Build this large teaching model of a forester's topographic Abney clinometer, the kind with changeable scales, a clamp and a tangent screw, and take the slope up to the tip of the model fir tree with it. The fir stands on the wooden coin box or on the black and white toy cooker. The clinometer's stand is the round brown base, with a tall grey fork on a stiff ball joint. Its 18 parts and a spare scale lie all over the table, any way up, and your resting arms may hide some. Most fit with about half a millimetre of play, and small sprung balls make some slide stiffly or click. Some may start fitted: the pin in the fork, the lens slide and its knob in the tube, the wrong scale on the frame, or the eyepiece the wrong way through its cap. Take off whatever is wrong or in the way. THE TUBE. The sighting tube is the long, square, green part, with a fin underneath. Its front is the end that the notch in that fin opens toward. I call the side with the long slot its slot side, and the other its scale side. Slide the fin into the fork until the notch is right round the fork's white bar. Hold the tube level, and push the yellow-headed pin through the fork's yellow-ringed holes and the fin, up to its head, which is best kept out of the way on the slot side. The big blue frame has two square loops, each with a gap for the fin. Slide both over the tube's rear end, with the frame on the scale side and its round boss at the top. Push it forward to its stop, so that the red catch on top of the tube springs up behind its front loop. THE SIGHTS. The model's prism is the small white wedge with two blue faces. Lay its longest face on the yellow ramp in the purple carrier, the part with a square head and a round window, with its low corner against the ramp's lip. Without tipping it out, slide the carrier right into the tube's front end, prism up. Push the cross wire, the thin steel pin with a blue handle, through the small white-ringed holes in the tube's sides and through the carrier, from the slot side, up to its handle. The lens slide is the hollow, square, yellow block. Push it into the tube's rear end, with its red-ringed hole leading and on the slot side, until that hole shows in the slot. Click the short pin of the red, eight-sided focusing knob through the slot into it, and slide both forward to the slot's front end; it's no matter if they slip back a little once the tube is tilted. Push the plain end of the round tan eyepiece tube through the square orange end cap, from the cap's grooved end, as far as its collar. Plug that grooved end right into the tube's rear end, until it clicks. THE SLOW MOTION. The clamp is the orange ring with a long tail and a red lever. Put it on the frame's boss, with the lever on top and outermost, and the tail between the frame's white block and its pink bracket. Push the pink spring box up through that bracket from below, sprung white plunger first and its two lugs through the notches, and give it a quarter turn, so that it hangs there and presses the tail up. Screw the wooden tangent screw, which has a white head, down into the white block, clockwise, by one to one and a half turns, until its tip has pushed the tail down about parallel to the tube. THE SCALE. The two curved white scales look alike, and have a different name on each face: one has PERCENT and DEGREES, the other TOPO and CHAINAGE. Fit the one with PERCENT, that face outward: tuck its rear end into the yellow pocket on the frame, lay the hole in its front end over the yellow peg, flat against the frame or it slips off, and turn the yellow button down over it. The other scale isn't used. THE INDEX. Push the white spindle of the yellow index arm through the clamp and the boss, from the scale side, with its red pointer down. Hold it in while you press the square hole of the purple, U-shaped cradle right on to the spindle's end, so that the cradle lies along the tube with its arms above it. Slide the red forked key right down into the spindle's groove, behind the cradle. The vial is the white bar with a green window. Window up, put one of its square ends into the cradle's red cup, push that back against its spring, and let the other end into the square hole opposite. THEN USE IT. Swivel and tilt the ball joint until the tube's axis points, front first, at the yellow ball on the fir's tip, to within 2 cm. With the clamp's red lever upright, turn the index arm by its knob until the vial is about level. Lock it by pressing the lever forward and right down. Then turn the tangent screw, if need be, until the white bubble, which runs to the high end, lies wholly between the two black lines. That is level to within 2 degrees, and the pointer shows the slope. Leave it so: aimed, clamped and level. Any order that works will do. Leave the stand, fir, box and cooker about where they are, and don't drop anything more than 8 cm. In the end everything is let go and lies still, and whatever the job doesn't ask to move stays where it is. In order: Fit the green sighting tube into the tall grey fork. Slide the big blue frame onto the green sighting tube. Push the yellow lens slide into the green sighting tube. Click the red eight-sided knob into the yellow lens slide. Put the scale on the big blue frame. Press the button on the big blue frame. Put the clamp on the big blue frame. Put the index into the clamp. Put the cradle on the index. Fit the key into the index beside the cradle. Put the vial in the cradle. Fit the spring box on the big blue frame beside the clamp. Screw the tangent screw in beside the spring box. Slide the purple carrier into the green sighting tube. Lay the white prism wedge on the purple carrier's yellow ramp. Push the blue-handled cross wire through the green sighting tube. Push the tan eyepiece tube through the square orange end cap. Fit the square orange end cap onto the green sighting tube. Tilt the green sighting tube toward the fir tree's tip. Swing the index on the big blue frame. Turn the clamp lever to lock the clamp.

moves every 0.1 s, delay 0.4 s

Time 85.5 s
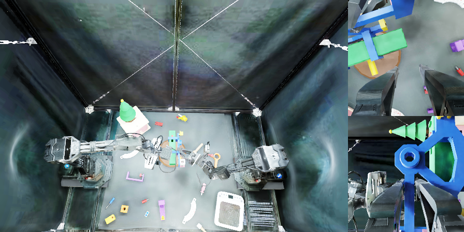C564 R510755328419495559497600504014 L491759313545588487476498403029

R501499517
R501500518
R501500519
R501500517
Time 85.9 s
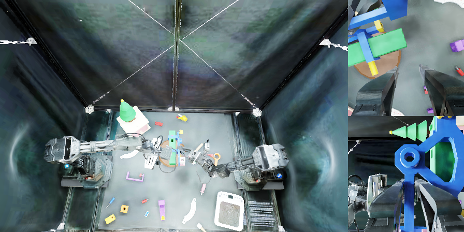C564 R510755331419494558496600504014 L491759313545588487476498403029

R501500514
R501499513
R501500512
R501499512
